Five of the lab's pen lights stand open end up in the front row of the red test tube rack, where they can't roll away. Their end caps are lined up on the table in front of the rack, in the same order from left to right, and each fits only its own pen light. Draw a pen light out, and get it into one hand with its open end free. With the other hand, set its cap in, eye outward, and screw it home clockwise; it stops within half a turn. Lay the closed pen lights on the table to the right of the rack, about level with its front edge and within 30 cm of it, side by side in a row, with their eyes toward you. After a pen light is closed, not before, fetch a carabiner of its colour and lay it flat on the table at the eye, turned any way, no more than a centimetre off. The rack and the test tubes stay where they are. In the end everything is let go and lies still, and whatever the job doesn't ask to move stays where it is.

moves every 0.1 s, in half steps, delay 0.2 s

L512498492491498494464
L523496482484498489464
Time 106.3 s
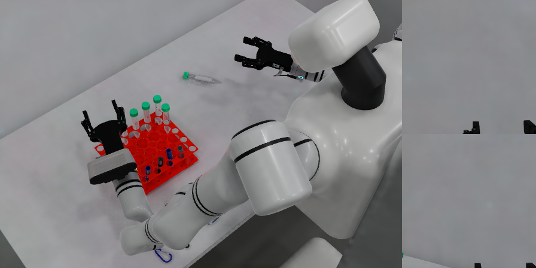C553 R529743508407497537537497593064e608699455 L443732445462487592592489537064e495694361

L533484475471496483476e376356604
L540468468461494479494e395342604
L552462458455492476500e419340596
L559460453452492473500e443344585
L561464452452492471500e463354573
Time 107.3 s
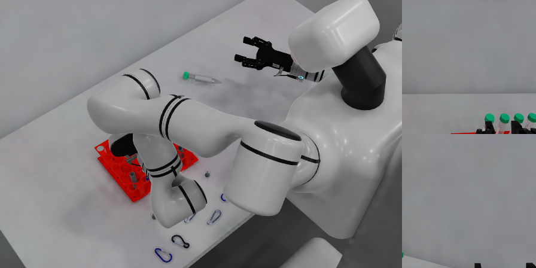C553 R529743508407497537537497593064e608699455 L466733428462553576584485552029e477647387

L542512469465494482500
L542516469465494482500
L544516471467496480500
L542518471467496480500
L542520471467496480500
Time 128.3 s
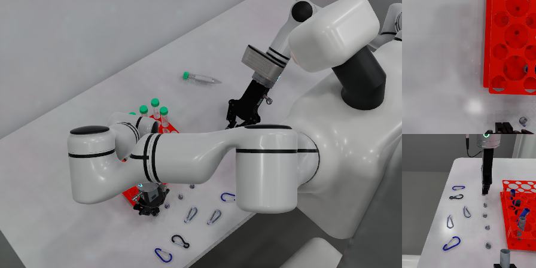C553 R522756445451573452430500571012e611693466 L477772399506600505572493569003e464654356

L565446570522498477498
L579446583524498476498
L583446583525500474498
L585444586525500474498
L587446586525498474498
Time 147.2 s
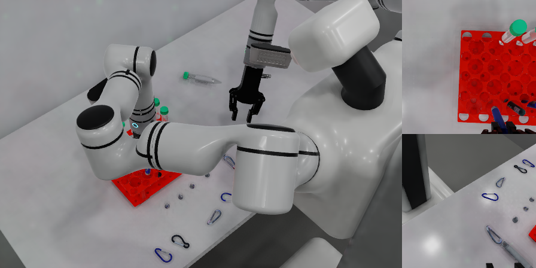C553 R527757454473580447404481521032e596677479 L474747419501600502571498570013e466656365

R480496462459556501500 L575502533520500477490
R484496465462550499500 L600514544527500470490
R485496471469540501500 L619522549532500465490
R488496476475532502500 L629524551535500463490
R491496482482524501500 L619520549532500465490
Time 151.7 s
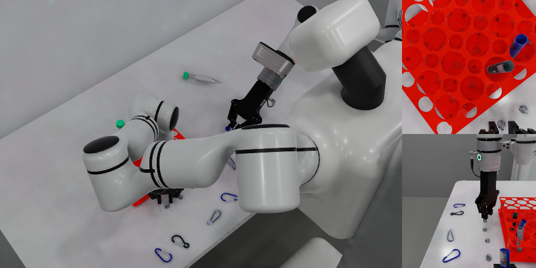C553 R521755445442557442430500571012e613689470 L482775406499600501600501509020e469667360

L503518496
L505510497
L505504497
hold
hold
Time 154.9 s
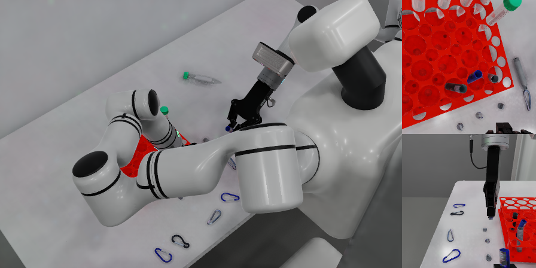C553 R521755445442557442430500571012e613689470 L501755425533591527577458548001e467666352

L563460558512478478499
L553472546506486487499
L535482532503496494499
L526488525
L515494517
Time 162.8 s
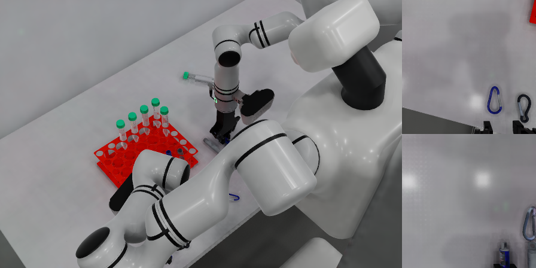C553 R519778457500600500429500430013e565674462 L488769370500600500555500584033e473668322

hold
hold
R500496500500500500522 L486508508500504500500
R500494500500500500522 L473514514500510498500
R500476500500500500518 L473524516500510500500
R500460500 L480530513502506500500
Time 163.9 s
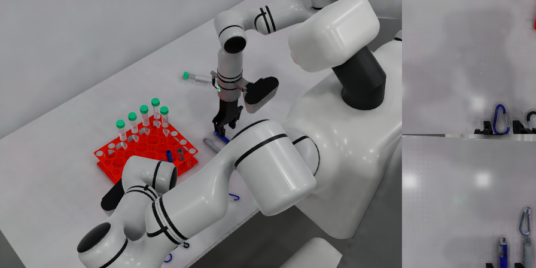C553 R524767461499600500429499429033e573668473 L483776372500600500560500580033e473670325

R584474575 L504514501
R574478566 L502508500
R562482553 L502504500
R541488535
R528492523
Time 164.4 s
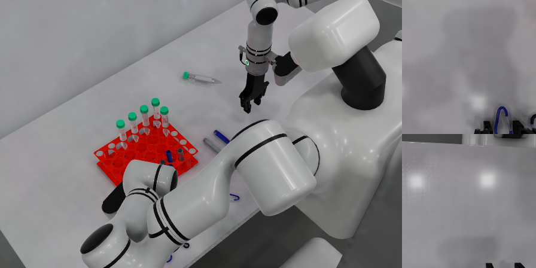C553 R540762475500600500429500429033e587665484 L483778373500600500560500580033e473671325

R514496511
R506498503
hold
hold
L502502500500500500466
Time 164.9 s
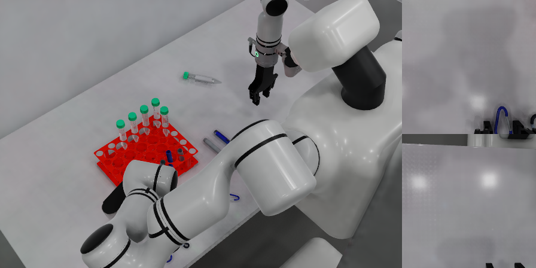C553 R543761478500600500429500430033e592663486 L483778373500600500560500580033e474671325

L502502500500500500466
L502502500500500500478
L500502500500500500478
L500502500500500500478
hold
L502482500
L502464502
L513466520500504500490
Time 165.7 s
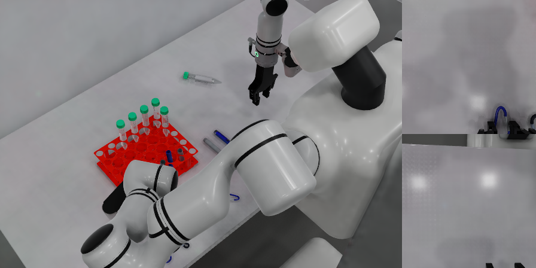C553 R543761478500600500429500430033e592663486 L483778373500600501560499580023e473672327

L522478538500506500490
L550488574500512500490
L568494597500516500490
L585496620502520498490
L587498621502520500490
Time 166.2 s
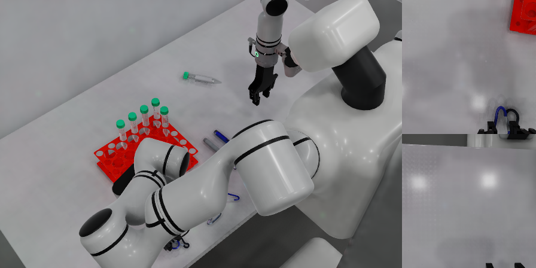C553 R543761478500600500429500430033e592663486 L492773384500600500564500576023e473674338

L589496621502520500490
L591496619500520498490e547510640
L591496619500520498490e557498638
L591496621502520500490
L589496617502518498490
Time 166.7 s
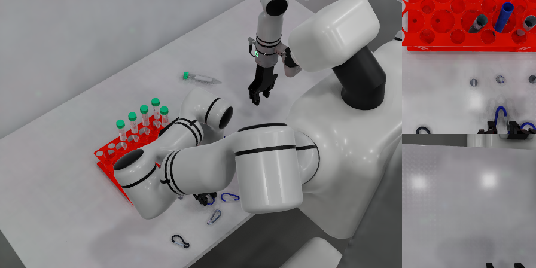C553 R543761478500600500429500430033e592663486 L511773413500600499575501566023e483680370

L589494609500518498490
L572496588500514500490e578466589
L563498572502512500490e571462571
L530510550502508500490
L510522534
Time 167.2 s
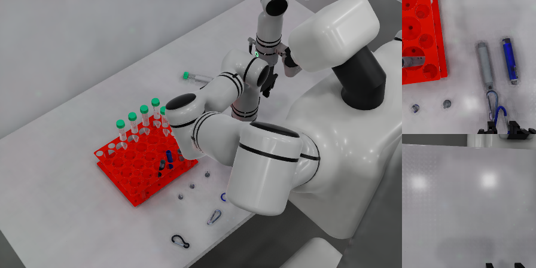C553 R543761478500600500429500430033e592663486 L530773439500600500584500555023e501676393

L501524518
L500518512
L499512508e512486514
L494510509e509482516
L496502510
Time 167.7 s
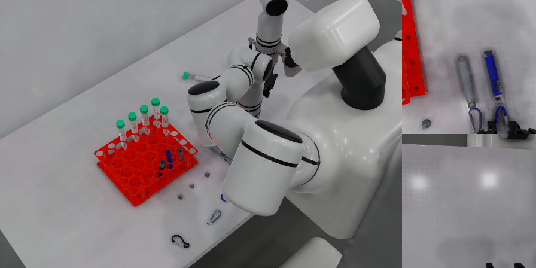C553 R543761478500600500429500430033e592663486 L530778442501600500584499554023e507674398

L497498506
hold
hold
L500496502500502500514
L500492502500502500510
L500474502500500500507
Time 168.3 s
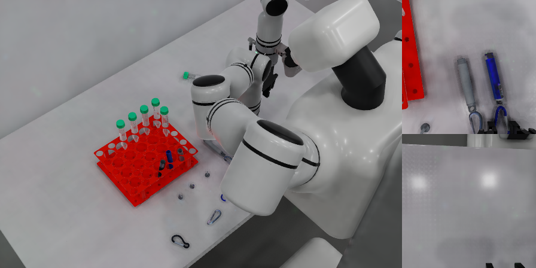C553 R543761478500600500429500430033e592663486 L530778443501600500584499554024e507672399

L498456500
L481446495500498500500
L463444490e445454499
L431444478500492502500e422448484
L405442471502488502500
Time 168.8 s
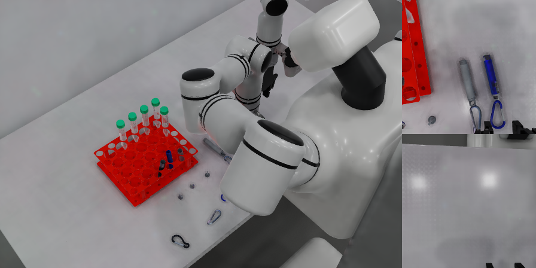C553 R543761478500600500429500430033e592663486 L527768441501600500584499555032e499667398

L381450463500486502500
L371458457500484502500
L369472461500484502500
L371484461500486500500
L386492466500484500500
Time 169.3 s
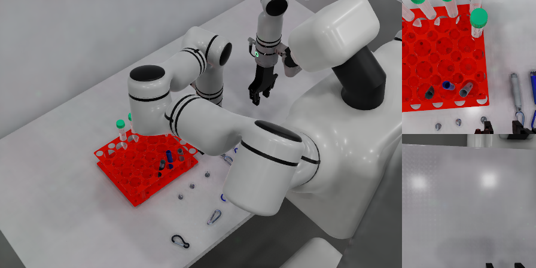C553 R543761478500600500429500430033e592663486 L501757433500600500578500563032e480658388

L399494472500486500500
L432506482500490500500
L451516488500492500500
L481526493
L492530497
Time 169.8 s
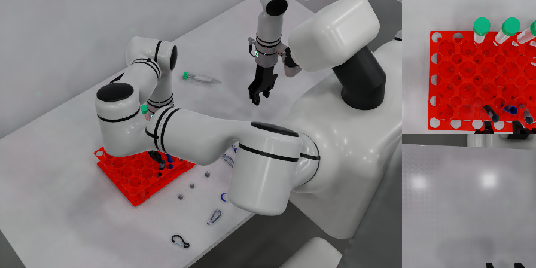C553 R543761478500600500429500430033e592663486 L479758427500600500572500569032e472657378

L502526498
L502520498
L500516498
L500516500
L498512498
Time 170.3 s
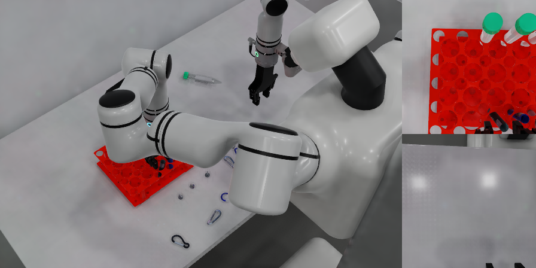C553 R543761478500600500429500430033e592663486 L479763427500600500572500570032e472659377

L499508496
L497504495
L496504497
L498504498
hold
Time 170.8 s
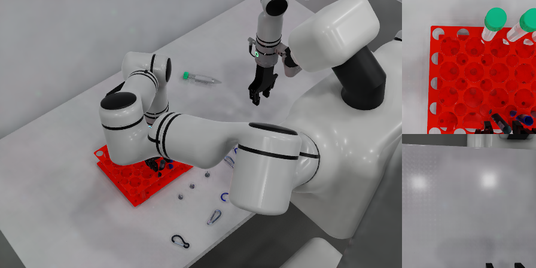C553 R543761478500600500429500430033e592663486 L478764426500600500572500570032e473660377

hold
hold
hold
R495498493494508499500 L500502500500500500468
R493498485486518500500 L500506500500500500468
R482498473476532500500 L498504500500500500480
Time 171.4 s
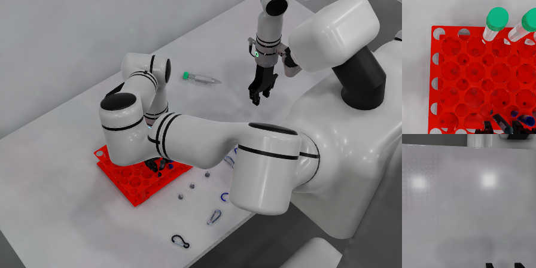C553 R543761477500600497426498433033e592664486 L478765426500600500572500570017e473661377

R478496462469542501500 L498504500500500500487
R473496455462552499500 L498488500500500500487
R472496449458558499500 L498470500500498500487
R470496448455560500500 L498448498
R471494446455558500500 L498434502
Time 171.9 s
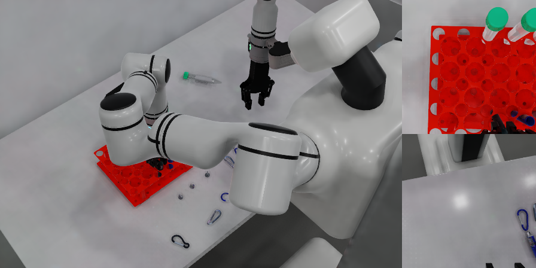C553 R537759469494596471407484468033e592667484 L478763426500600500571500570014e472659377

R472496449456560498500 L498428502
R471494446455560500500 L497426504
R470496448455560500500 L511442508505502497490
R470496450455558500500 L524460512510502492490
R471496454459554501500 L554488517517500483490
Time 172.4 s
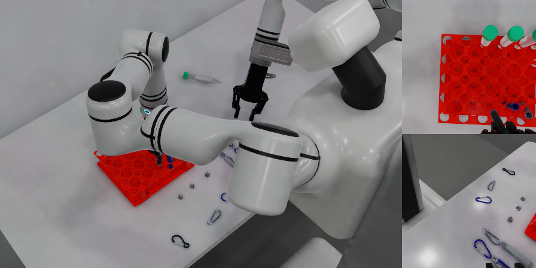C553 R529757456470578446405483527033e599676480 L479747427501600501571498570014e469652374

R475496457463550502500 L575508525525498474490
R478496462469542501500 L604522530534500465490
R483498469474534500500 L617524537539500460490
R487496480482522501500 L612524532535500461490
R491498484487514502500 L604520532530498465490
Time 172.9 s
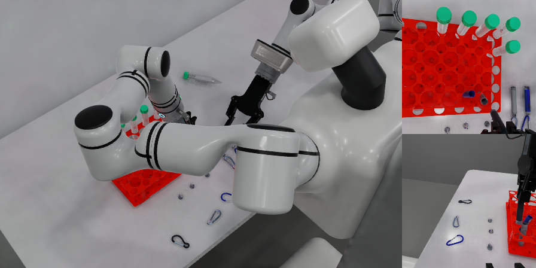C553 R522755446446561442425497566033e610685474 L500749434525593525568464564014e467658364

R493498491496508501500 L582510530520498477490
R497500495 L562500531513498486490
L538494527507500493490
L525496519
L514496515
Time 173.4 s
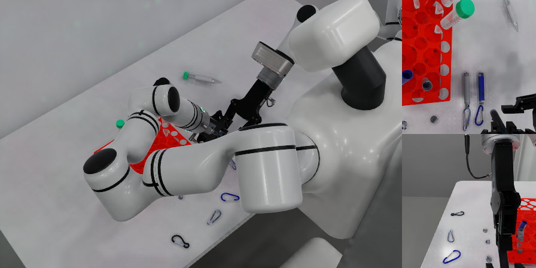C553 R521755444442558442430500571033e613688471 L518751441541582540558443557014e470670357

L512496514
L507498507
L504498503
hold
hold
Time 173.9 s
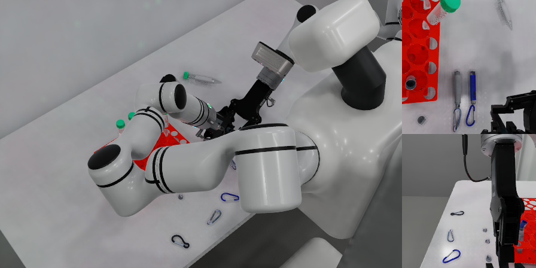C553 R521755444442558443430500571033e613688471 L520750443541582541558442558014e471671360

hold
R500502500500500500467
R500500500500500500467
R500500498498500500479
R500500500498500500487
R500500500500500500487
